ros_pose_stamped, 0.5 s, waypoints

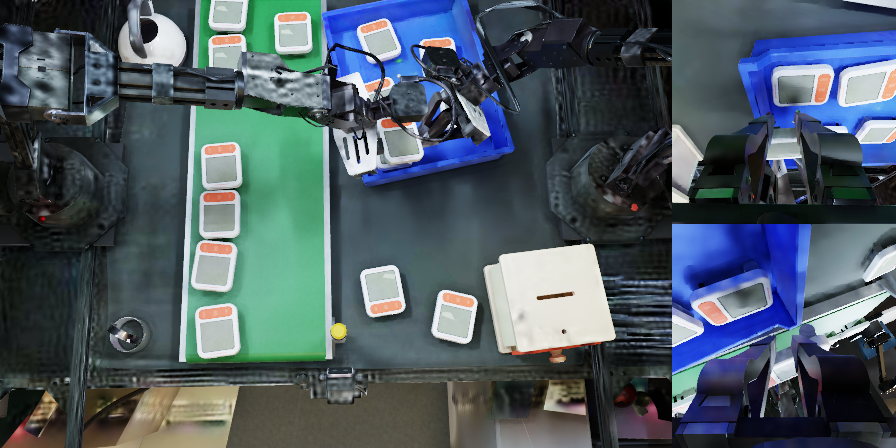R 62 -142 105, -38 69 -62, -90 -12 42, 11. L 47 -60 117, 7 -42 -91, 99 14 1, 15. Camera -304 11 989, 24 -1 -97, -2 -100 0
right_pose: {position: {x: 0.0622, y: -0.1419, z: 0.1051}, orientation: {x: -0.619, y: 0.653, z: 0.423, w: 0.108}}
right_gripper: {position: 0.0109}
left_pose: {position: {x: 0.0470, y: -0.0601, z: 0.1170}, orientation: {x: 0.642, y: 0.736, z: -0.138, w: 0.166}}
left_gripper: {position: 0.0145}

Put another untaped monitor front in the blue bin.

right_pose: {position: {x: 0.0779, y: -0.1531, z: 0.0879}, orientation: {x: -0.616, y: 0.648, z: 0.436, w: 0.108}}
right_gripper: {position: 0.0106}
left_pose: {position: {x: 0.0654, y: -0.0847, z: 0.1065}, orientation: {x: 0.638, y: 0.736, z: -0.149, w: 0.169}}
